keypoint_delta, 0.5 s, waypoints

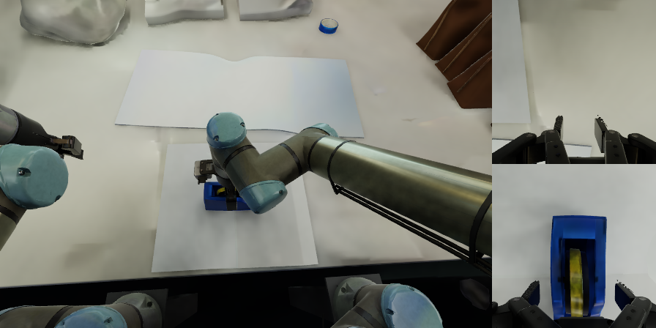R -24 660 251, 1 100 0, -5 0 100, 88. L -414 491 277, -1 97 26, -100 0 -6, 41. Camera 743, 2 89 46, 100 -3 0

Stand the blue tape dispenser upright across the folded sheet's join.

R500470500499501501499500501 L500500500504500500495500500
